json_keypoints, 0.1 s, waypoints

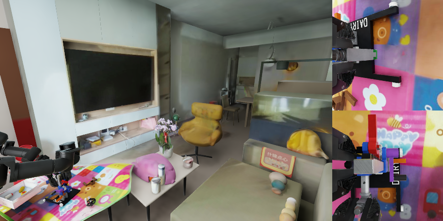R 419 -23 160, -6 -1 -100, -10 100 0, 14. L 406 70 93, 8 -49 -87, 99 12 2, 22. Camera -243 -1218 1021, 89 39 -24, 41 -91 0
{"right": {"points": [426.2, -21.9, 280.2, 421.1, -40.0, 160.5, 417.8, -6.2, 160.3]}, "left": {"points": [396.2, 128.4, 197.1, 426.3, 72.5, 93.2, 384.7, 67.6, 92.2]}}

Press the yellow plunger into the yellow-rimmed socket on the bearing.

{"right": {"points": [426.3, -22.0, 279.7, 420.6, -33.2, 160.0, 418.7, -13.3, 159.9]}, "left": {"points": [396.8, 124.7, 197.2, 416.1, 67.6, 92.9, 396.2, 65.2, 92.5]}}
